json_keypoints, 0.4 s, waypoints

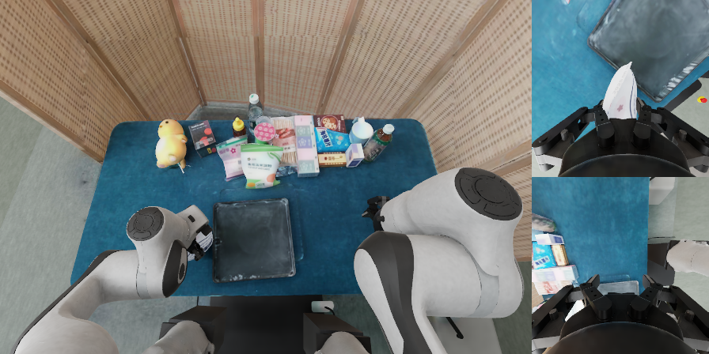R 332 -237 314, 1 0 -100, -100 -1 -1, 85. L 302 245 117, 0 -1 -100, -67 -74 0, 53. Camera 227 12 890, 39 2 -92, 6 -100 1
{"right": {"points": [331.0, -236.9, 434.3, 384.7, -236.7, 314.9, 279.8, -237.8, 313.8]}, "left": {"points": [302.2, 245.2, 236.6, 277.5, 217.7, 116.8, 326.6, 271.5, 116.5]}}

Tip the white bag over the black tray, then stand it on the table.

{"left": {"points": [302.9, 245.1, 286.6, 291.4, 232.3, 166.7, 313.9, 256.7, 166.5]}}
